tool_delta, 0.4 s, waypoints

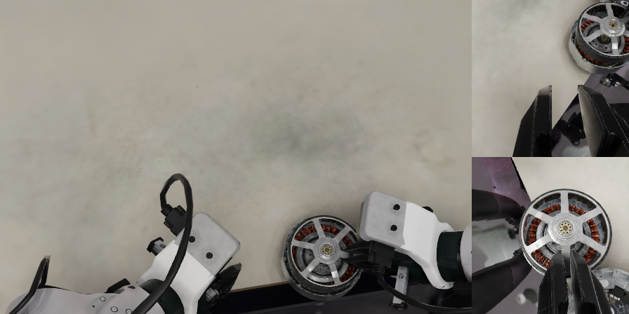R 131 634 179, -72 66 19, 25 0 97, 7. L -11 598 163, 51 66 54, 73 0 -69, 21. Camera 692, 0 90 43, 100 0 0

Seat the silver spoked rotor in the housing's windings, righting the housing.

R492500507500500500493 L495499502500498499501
